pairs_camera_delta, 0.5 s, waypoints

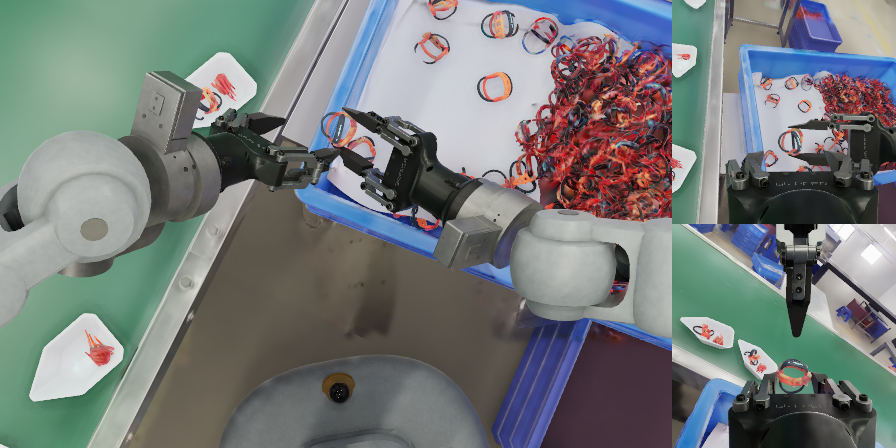R 9 -106 858, -69 -51 52, 28 -85 -45, 41. L -30 -94 806, 54 -25 80, 79 48 -39, 75. Camera 1055, 0 -16 -99

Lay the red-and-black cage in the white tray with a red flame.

R: rotation rx=+0.1 ry=-0.1 rz=+0.0 grip=-41 | L: position x=+38 y=-18 z=+62 grip=+1
